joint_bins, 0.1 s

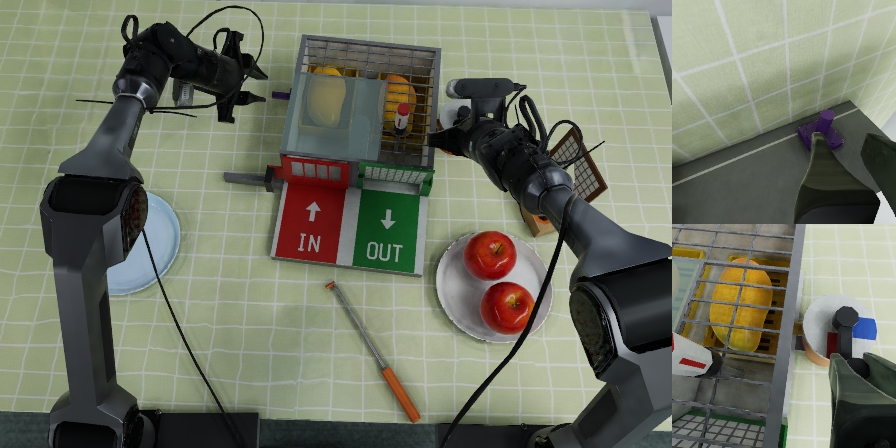R joints 16 105 -68 -22 17 33, 469 -189 106, 64 4 -77, 6 -100 -1, 17. L joints -6 136 -121 -35 57 -69, 562 157 79, 33 -49 -80, 90 -9 43, 31. Camera -6 0 850, 38 2 -92, 4 -100 0

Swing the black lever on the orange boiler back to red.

128 128 129 128 128 128 2 128 128 128 128 128 128 81
